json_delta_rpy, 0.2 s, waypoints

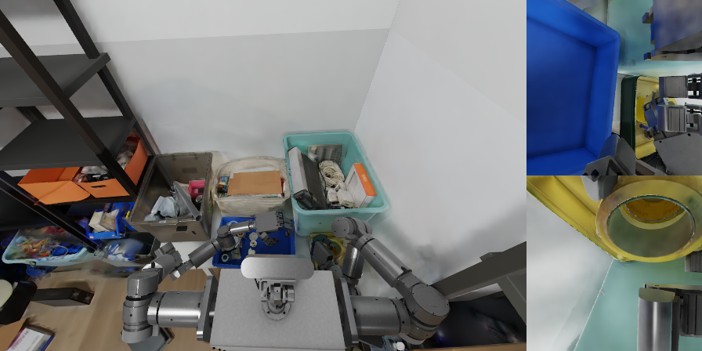R 334 -294 110, 33 -78 -53, -94 -32 -12, 86, tips -58 -49 146, -92 -154 147, -62 -165 144, -6 -90 63. L 362 -38 215, -21 -31 -93, 54 -83 16, 38, tips -57 85 126, -61 127 121, -39 154 127, -11 105 32. Camera -111 8 1214, 66 5 -75, 3 -100 -3

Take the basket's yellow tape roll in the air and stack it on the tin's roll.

{"right": {"position": {"x": -0.1, "y": 0.3, "z": -3.0}, "rotation": {"roll": 0.4, "pitch": -0.2, "yaw": 0.0}, "grip": 0.50, "thumb": {"thumb_x": -0.2, "thumb_y": -0.1, "thumb_z": 0.0}, "index": {"index_x": -0.4, "index_y": -0.6, "index_z": 0.0}, "middle": {"middle_x": 0.0, "middle_y": 0.1, "middle_z": 0.0}, "ring": {"ring_x": 0.1, "ring_y": -0.1, "ring_z": 0.5}}, "left": {"position": {"x": 0.0, "y": 0.0, "z": 0.1}, "grip": 0.32, "thumb": {"thumb_x": 0.1, "thumb_y": 0.3, "thumb_z": -0.3}, "index": {"index_x": 0.3, "index_y": -0.7, "index_z": -0.4}, "middle": {"middle_x": 0.3, "middle_y": -0.8, "middle_z": -0.2}, "ring": {"ring_x": -0.1, "ring_y": 0.0, "ring_z": -0.2}}}
